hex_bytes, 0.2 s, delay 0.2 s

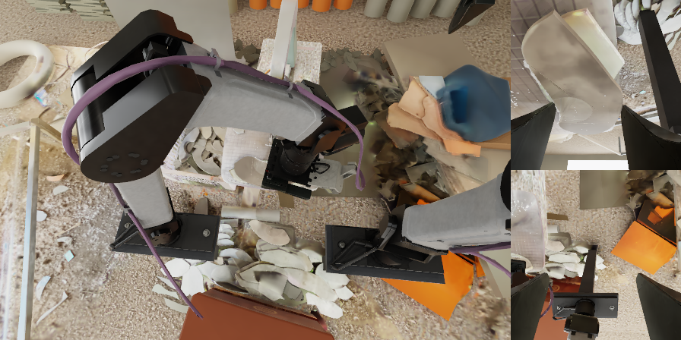R 306 256 320, 3 89 46, 99 3 -11, 85. L 6 547 222, -13 99 2, -26 -1 -97, 64. Camera 1073, -5 92 39, 100 5 0

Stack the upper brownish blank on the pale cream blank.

800800800800800800032800800800800800800595
